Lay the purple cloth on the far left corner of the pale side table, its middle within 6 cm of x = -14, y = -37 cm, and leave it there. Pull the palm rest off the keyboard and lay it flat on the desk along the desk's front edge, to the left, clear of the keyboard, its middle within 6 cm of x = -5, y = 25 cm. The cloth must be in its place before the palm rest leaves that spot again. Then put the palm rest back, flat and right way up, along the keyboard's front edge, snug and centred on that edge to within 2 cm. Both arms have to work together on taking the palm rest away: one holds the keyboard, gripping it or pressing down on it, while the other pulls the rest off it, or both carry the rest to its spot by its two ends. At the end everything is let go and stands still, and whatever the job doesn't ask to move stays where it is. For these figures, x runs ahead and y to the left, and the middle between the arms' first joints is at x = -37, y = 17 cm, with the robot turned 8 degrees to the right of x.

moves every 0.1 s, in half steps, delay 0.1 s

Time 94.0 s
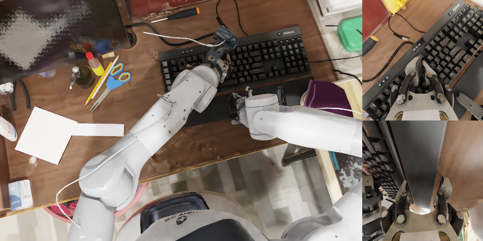C578 R543764322490593535522536409059e618686274 L535757359545561566582500443000e456706261

R503494510 L495518493e496496502
R503496510 L493520493
R503496510 L493518493
R503496510 L493518493
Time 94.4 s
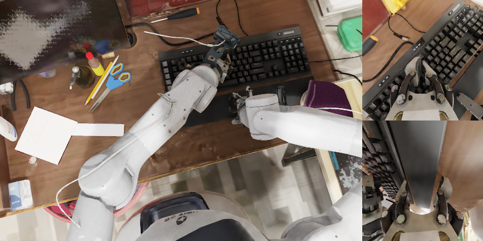C578 R543764322491593535522536409059e619686273 L535757359545561566582500443000e455705261

R503496510 L493518493
R503496510 L493518493
R503496508 L493518493
R503496508 L493518493
R503496508 L493518493
R503496508 L493518493
R503496508 L493518493
R503496508 L493518493
R503496508 L493518493
R503496508 L493518493
R503496508 L493518493
R503496508 L493518493
R503496508 L493518493
R503496510 L493520493
R505496511 L493522491
R505496513 L493524491
R505494513 L491526491
R505494511 L491526491
R505496511 L493526489
R505498507 L493526489
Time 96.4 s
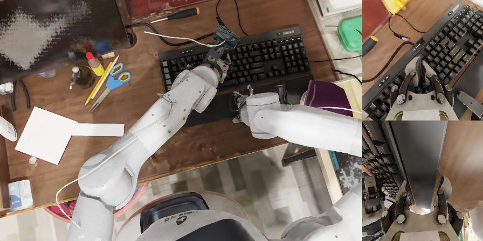C578 R543764323491593535522536409059e619686273 L535757359545560566582500443000e455706261

R505498507 L491526489
R505498507 L491526489
R505498507 L493526491494500501500
R507498507 L493526491494500503500
